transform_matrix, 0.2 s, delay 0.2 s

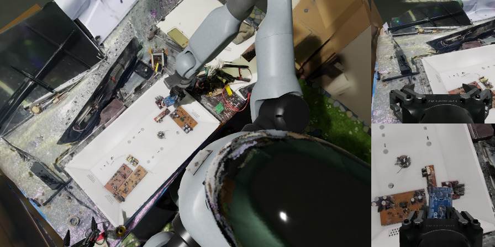R 369 -195 112, 12 25 -96, 95 -31 4, 38. L 292 459 223, 74 -31 -60, -38 -93 1, 102. Camera 101 35 1076, 14 -17 -97, -78 -63 0
right matrix: 0.291 0.949 0.125 0.369 0.916 -0.314 0.251 -0.195 0.277 0.041 -0.960 0.112; gripper: 0.038
left matrix: 0.561 -0.379 0.736 0.292 -0.222 -0.925 -0.308 0.459 0.798 0.009 -0.603 0.223; gripper: 0.102

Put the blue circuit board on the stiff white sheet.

right matrix: 0.400 0.903 0.155 0.346 0.872 -0.427 0.239 -0.255 0.282 0.040 -0.959 0.116; gripper: 0.031
